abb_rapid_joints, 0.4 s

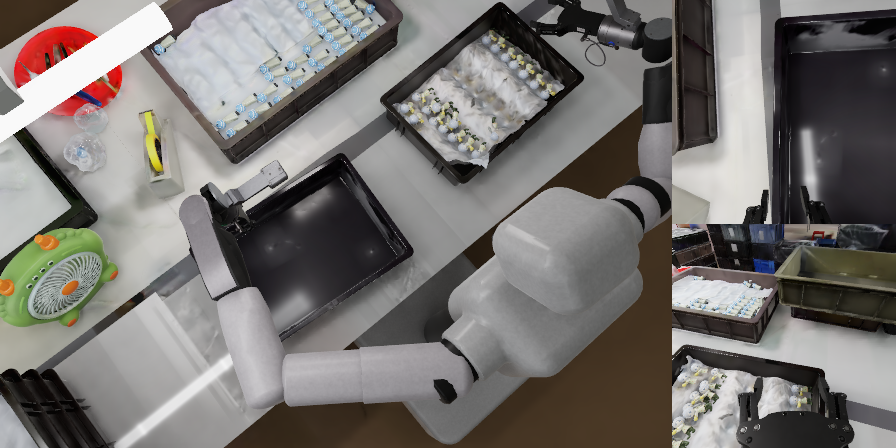R joints -13 44 49 -97 20 41 57, 439 -520 267, 88 22 -42, 24 -97 1, 70. L joints -85 54 90 -71 -13 9 -76, 519 308 153, 11 -24 -97, -99 6 -13, 41. Camera 105 368 1387, 21 -16 -96, -62 -78 0
T_ROB_R: MoveAbsJ [-13.0,44.2,48.9,-97.2,20.1,41.4,56.8], vmax, fine, tool0;
T_ROB_R: g_MoveTo 70.4;
T_ROB_L: MoveAbsJ [-84.6,54.4,90.1,-70.5,-13.5,9.0,-75.6], vmax, fine, tool0;
T_ROB_L: g_MoveTo 40.9;

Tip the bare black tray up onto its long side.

T_ROB_L: MoveAbsJ [-87.5,52.9,94.4,-62.2,-11.8,1.9,-76.8], vmax, fine, tool0;
T_ROB_L: g_MoveTo 42.5;
